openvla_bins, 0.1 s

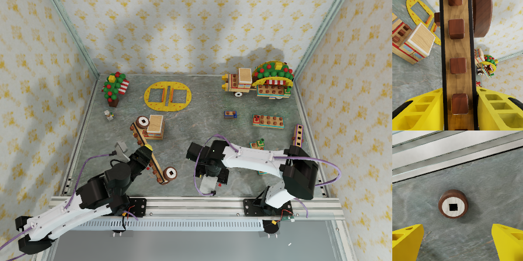R 59 195 894, -4 51 86, -97 -23 10, 78. L -189 72 823, 37 -65 66, 52 -44 -73, 31. Camera 954, 1 -49 -87

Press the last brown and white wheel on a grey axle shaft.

128 128 128 128 128 128 214 128 128 128 128 128 128 0
